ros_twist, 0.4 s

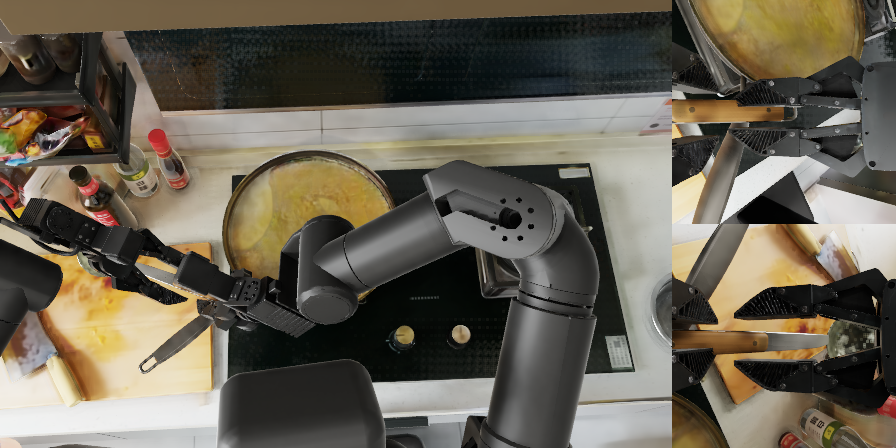R 330 153 208, 29 54 -79, 92 -40 6, 21. L 345 194 214, -21 -63 -75, -91 40 -8, 39. Camera 36 -35 1211, 38 -3 -93, -5 -100 1

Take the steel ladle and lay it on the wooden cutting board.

right_twist: {linear: {x: -0.004, y: 0.004, z: 0.001}, angular: {x: 0.00, y: 0.00, z: 0.01}}
right_gripper: {position: 0.006}
left_twist: {linear: {x: 0.003, y: 0.002, z: 0.004}, angular: {x: 0.00, y: -0.02, z: 0.00}}
left_gripper: {position: 0.005}
